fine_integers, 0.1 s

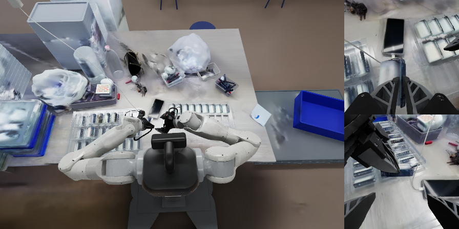R 323 62 166, 27 71 -65, 93 -36 0, 78. L 336 142 152, 47 -24 -85, -33 -94 8, 6. Camera -164 -14 1232, 46 0 -89, -3 -100 -2
32321,6219,16642,-20453,-14123,-9493,7832,33646,14159,15217,28298,-4443,7859,582

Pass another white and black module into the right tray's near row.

32601,6965,16218,-20426,-14118,-9507,7960,33017,10870,15501,28073,-4777,7779,0
